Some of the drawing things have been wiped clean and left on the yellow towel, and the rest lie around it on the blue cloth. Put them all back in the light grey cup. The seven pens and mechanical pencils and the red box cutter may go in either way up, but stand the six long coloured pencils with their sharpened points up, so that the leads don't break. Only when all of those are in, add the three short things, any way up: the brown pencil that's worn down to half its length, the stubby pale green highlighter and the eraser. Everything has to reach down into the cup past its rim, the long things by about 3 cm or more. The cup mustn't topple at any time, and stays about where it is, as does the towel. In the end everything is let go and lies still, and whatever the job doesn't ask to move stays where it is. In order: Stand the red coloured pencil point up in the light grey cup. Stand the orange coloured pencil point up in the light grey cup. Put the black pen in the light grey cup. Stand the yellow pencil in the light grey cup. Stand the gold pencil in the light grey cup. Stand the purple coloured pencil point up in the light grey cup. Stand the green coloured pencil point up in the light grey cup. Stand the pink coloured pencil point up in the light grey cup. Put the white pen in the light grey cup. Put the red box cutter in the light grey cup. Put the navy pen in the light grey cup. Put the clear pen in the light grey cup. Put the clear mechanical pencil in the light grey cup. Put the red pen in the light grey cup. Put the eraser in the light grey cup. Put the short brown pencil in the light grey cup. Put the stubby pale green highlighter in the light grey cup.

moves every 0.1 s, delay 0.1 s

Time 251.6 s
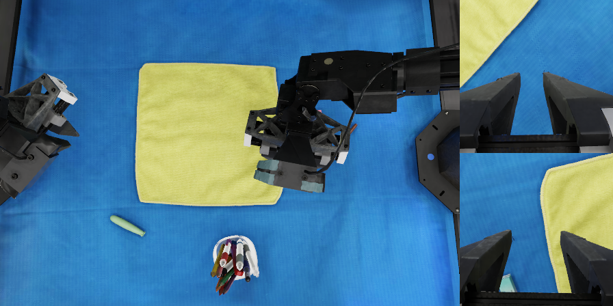C577 R534669286505597477402509516039 L443659290536593500433526430017

R533524541537483500500
R529526538537482503500
R526528536536482505500
R520527529529483506500
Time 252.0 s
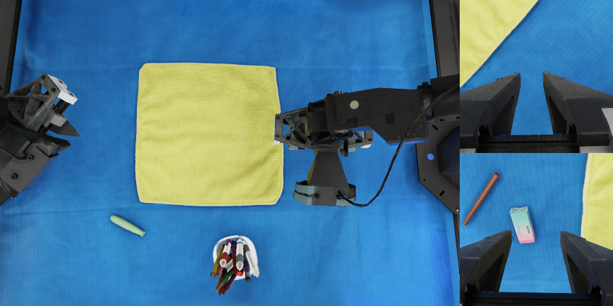C577 R546679300505598521400504501039 L443659290536593500433526430017

R515527523523485505500
R509521516514490503500
R505516510508493502500
R502510504503495500500
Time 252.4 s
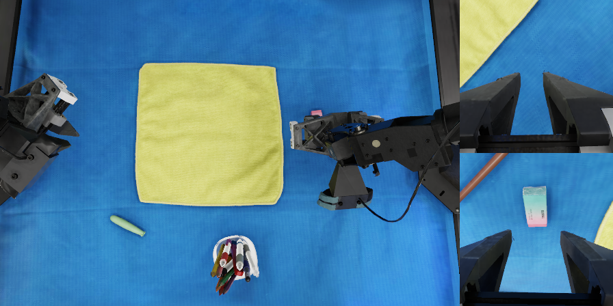C577 R550686306496592540400500491039 L443659290536593500433526430017

R501506501502497499500
R500504500
R500503500
R501503499
